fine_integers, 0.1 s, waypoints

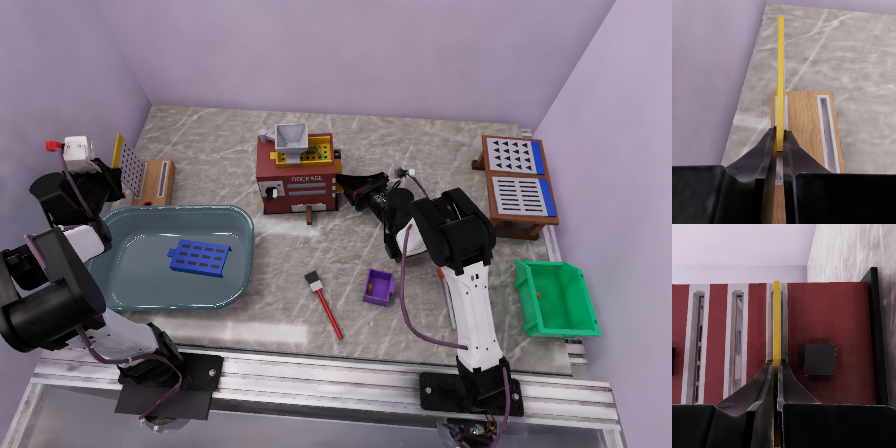R 470 -13 74, 79 62 0, 0 1 -100, 4. L 393 499 152, 98 15 -17, 15 -99 1, 4. Camera -104 -37 849, 49 3 -87, 7 -100 1
47016,-1308,7394,-14484,7113,-7029,388,39252,49910,15210,-23265,-1905,-19711,389

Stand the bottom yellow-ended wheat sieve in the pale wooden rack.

47016,-1308,7417,-14585,7082,-7001,0,39896,49673,14600,-23784,-1845,-18946,0
